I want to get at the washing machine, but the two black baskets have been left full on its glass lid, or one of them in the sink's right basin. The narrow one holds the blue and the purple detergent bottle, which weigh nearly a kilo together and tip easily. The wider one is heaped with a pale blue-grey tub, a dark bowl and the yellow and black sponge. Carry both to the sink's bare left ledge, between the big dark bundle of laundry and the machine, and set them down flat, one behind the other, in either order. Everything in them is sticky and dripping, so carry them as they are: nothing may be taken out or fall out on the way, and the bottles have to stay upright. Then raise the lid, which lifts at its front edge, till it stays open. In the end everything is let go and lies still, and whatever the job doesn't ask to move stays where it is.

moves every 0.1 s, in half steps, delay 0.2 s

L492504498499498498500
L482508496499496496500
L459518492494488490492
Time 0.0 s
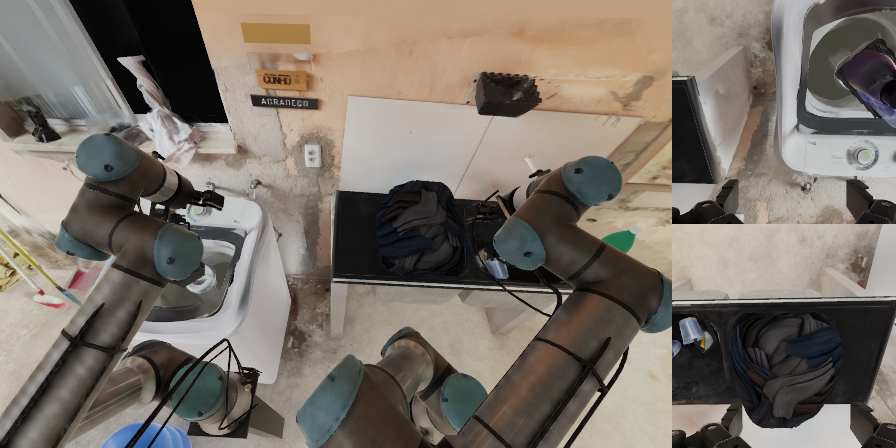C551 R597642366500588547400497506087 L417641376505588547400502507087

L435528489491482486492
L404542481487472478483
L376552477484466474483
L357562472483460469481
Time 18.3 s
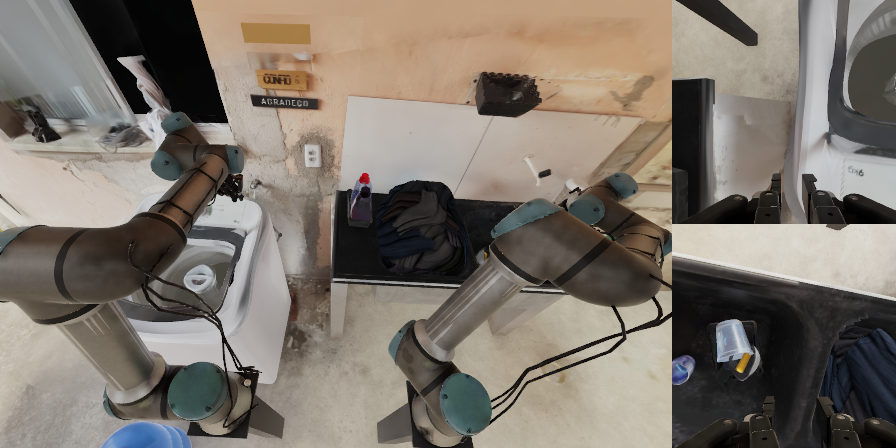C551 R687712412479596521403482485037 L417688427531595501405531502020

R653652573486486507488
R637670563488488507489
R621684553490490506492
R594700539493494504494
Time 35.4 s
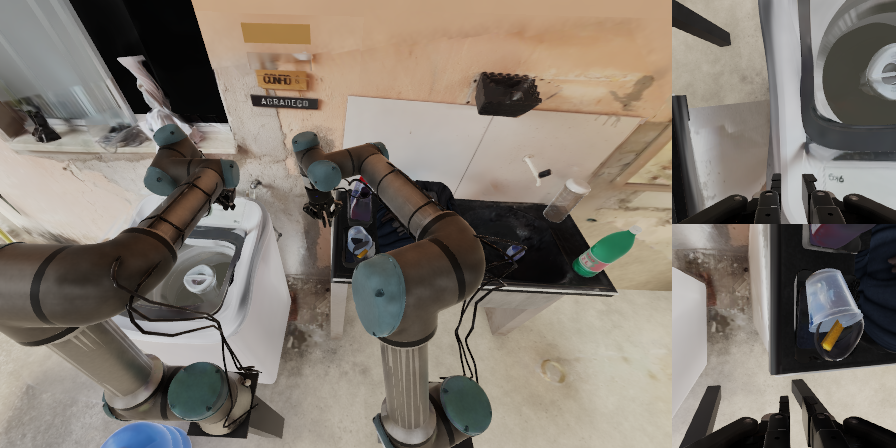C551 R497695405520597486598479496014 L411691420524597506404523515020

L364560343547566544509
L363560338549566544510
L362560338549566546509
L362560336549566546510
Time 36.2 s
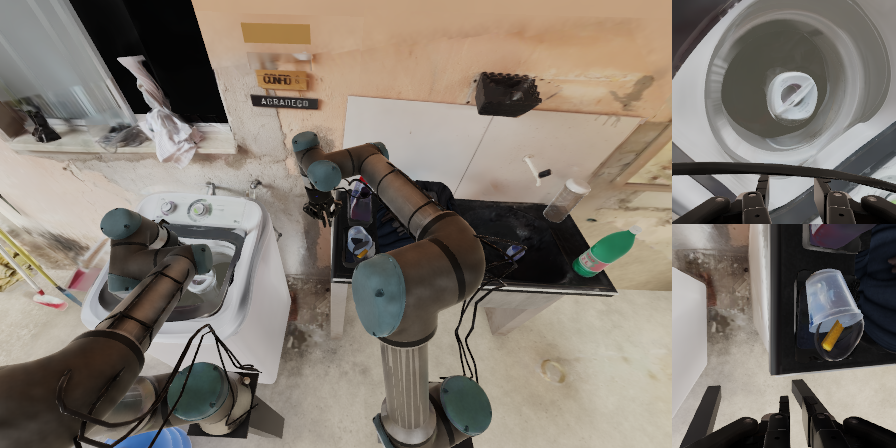C551 R497695405520597486598479496014 L377706381501592540429473565042

L368556335551568547509
L369558333551568547510
L371556334551566547509
L375554341549564546510
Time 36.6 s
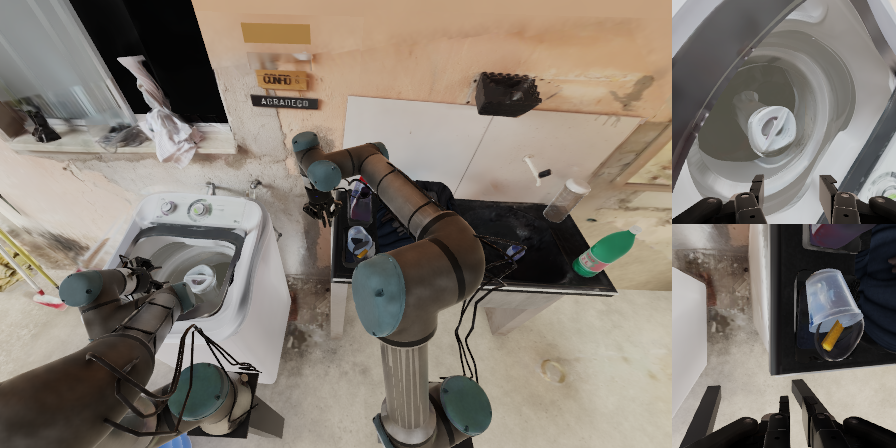C551 R497696405520597486598479496014 L362713364499583555452451573049

L382552349547562544508
L400560386540550538507
L416568423536542531506
L443576472526528522500
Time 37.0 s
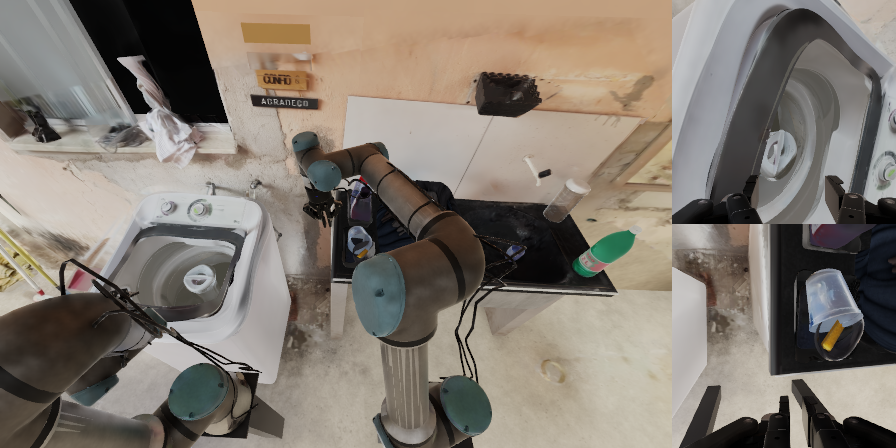C551 R497696405520597486598479496014 L345721343504569572487429569060

L466582513517516514500
L483574537508508508500
L495566548505504503500
L502554554
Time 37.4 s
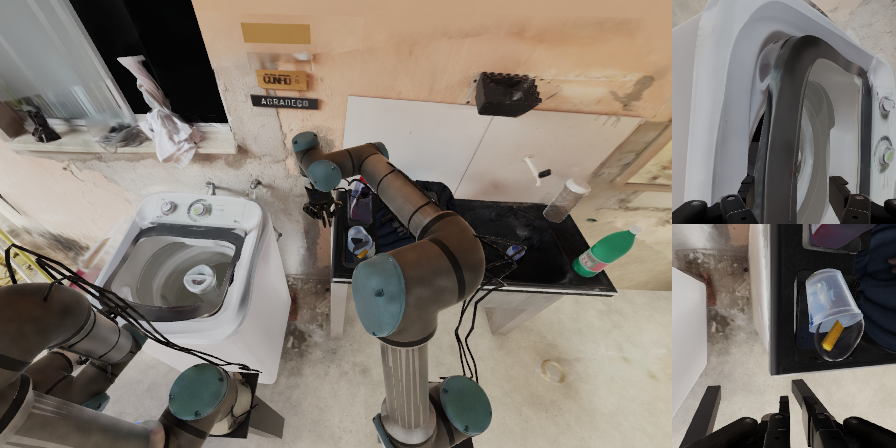C551 R497696405520597486598479496014 L337729338507561579504421561064

L504548554
L505540550
L504534544
L503524531
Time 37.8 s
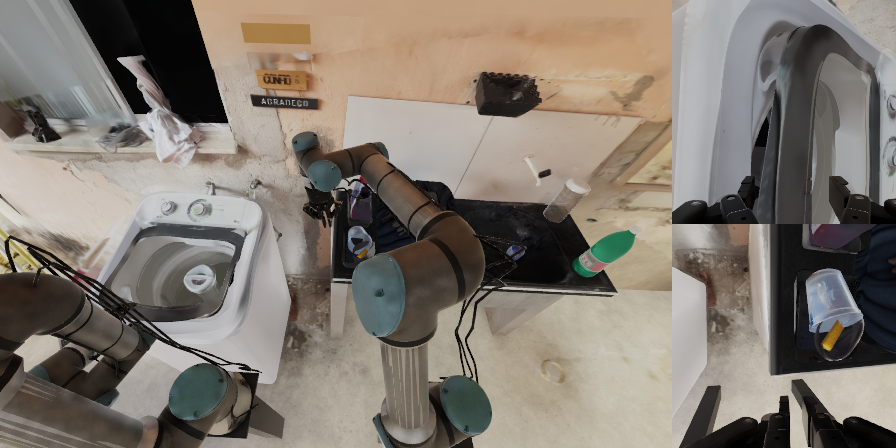C551 R497696405520597486598479496014 L337737344508560580505420560064

L501516521
L499508512
L499504506
L499502504
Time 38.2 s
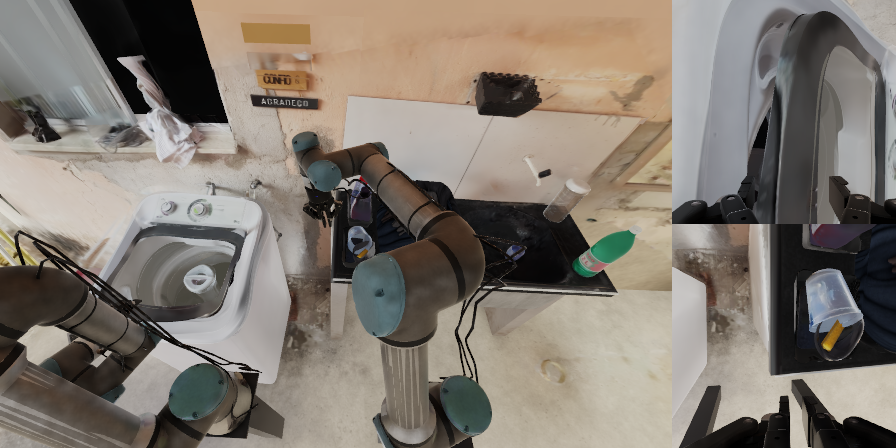C551 R497696405520597486598479496014 L337740348508560580505420560064

hold
hold
hold
hold
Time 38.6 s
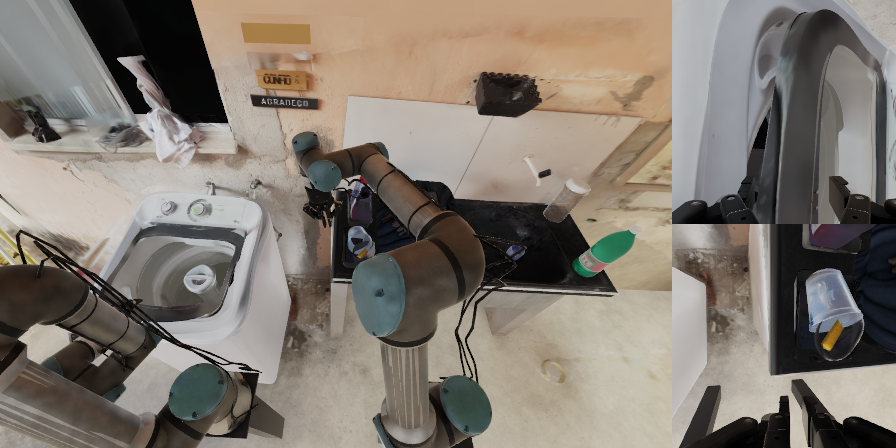C551 R497696405520597486598479496014 L337740348508560580505420559064

hold
L500490498
L500482498504500501500
L499466496506500499500
L499454496510500500500
L499440494513500499500
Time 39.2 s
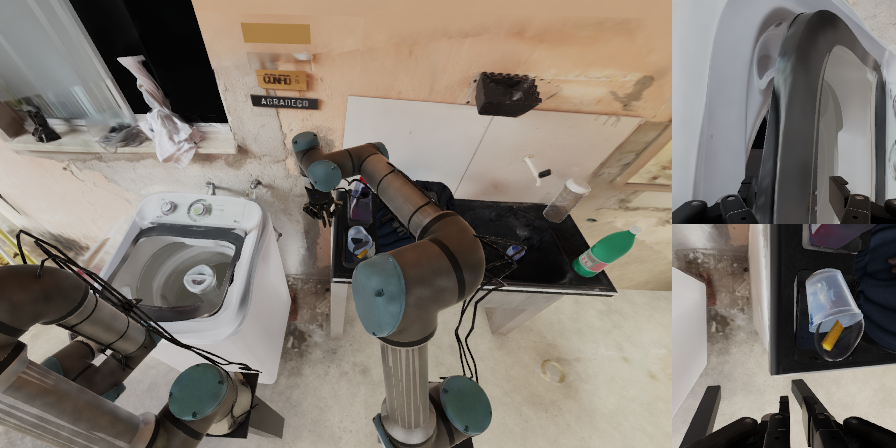C551 R497696405520597486598479496014 L337740349508559580505420559064

L501428494515500499500
L501416496516500500500
L502408499516500500500
L501396502515500499500
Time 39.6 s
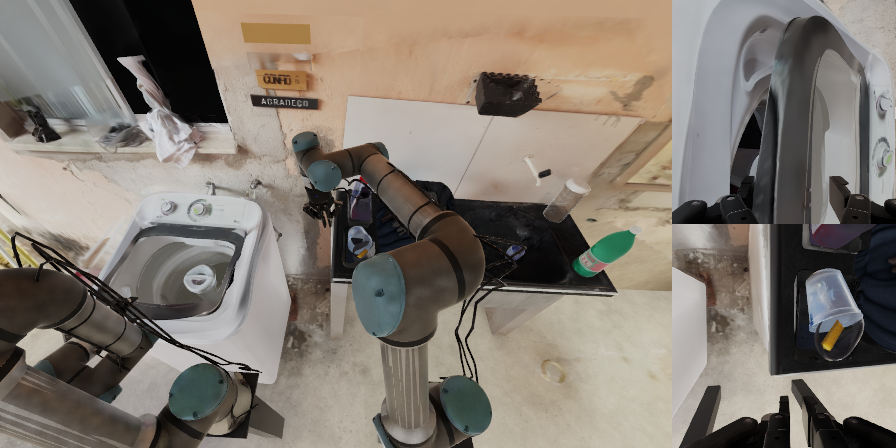C551 R497696405520597485598479496014 L337734348508556583505417556064

L502384509511500498500
L504370519508500500500
L503358530
L506348543502500500500
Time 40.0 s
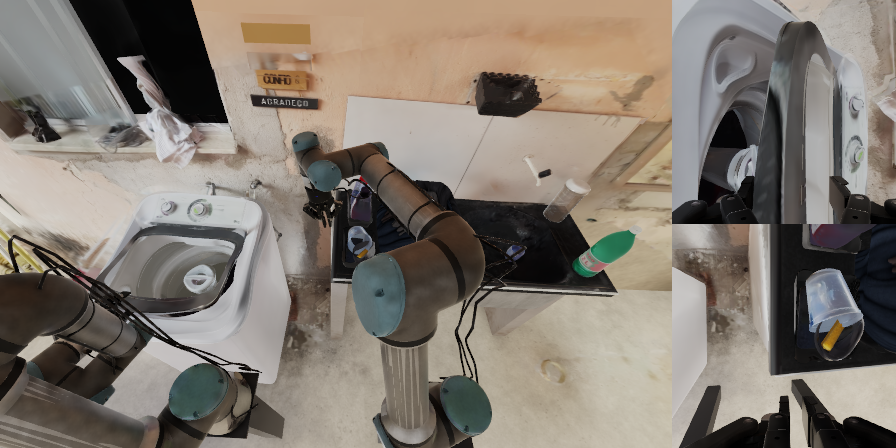C551 R497696405520597485598479496014 L337722348508551586504414551064

L508340553498500501500
L509340568489500502500
L511342577483500502500
L510348589475500502500
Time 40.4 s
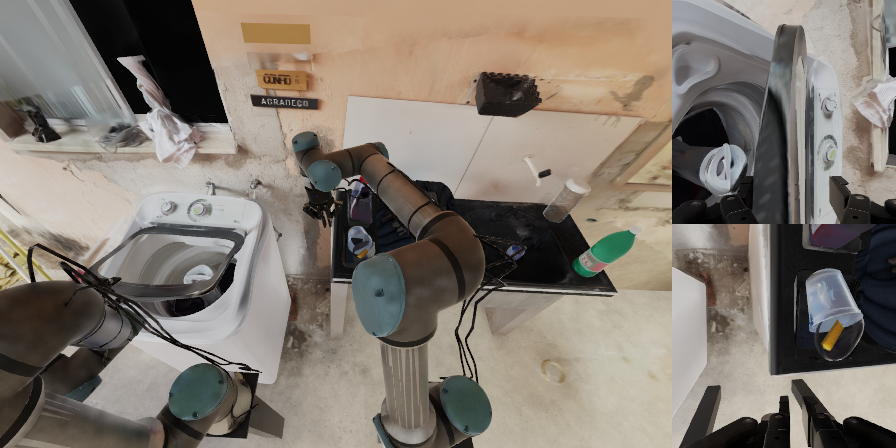C551 R497696405520597485598479496014 L337707352508550586504413550064

L512354597469500503500
L514362606462500505500
L515368612458500504500
L517376621454500505500
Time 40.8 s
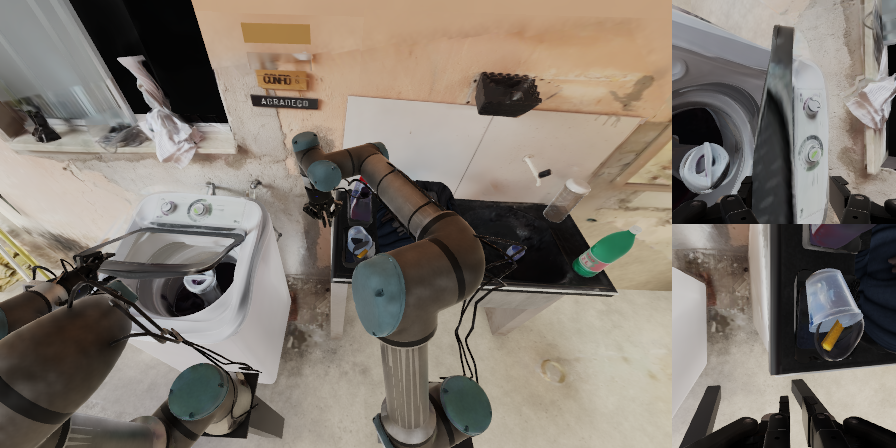C551 R497696405520597485598479496014 L338687363507559581505419559064

L517384627452500505500
L518394634449500507500
L518402640449502507500
L519412646447502506500
